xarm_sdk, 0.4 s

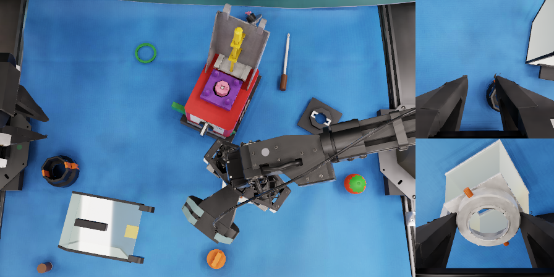R -74 -72 97, 0 -3 -100, 60 80 -2, 54. L -9 262 227, 0 -49 -87, -100 -1 1, 23. Camera -153 3 790, 22 -1 -97, 1 -100 1
right.set_servo_cartesian([-73.8, -72.2, 96.6, -178.7, 1.0, 143.5])
right.set_gripper_position(668)
left.set_servo_cartesian([-9.0, 262.0, 227.0, 179.3, -29.6, -89.0])
left.set_gripper_position(281)

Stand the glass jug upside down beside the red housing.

right.set_servo_cartesian([-62.1, -54.2, 104.1, -179.8, -0.4, 147.6])
right.set_gripper_position(168)
left.set_servo_cartesian([-9.0, 262.1, 226.8, 179.3, -29.5, -88.9])
left.set_gripper_position(293)
